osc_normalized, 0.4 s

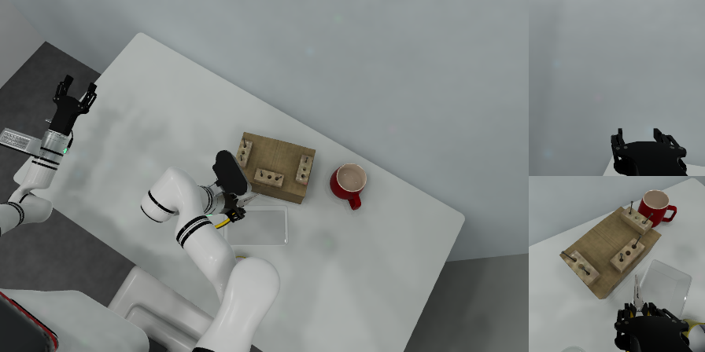R 388 -77 103, 27 -17 -95, -51 -86 1, 40. L 453 421 176, 98 16 14, 16 -99 5, 62. Camera 258 -222 986, 25 13 -96, 49 -87 1

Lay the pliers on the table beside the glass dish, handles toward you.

[0.031, 0.268, -0.021, 0.007, 0.003, 0.434, 0.29, 0.000, 0.000, 0.000, 0.000, 0.000, 0.000, -1.00]
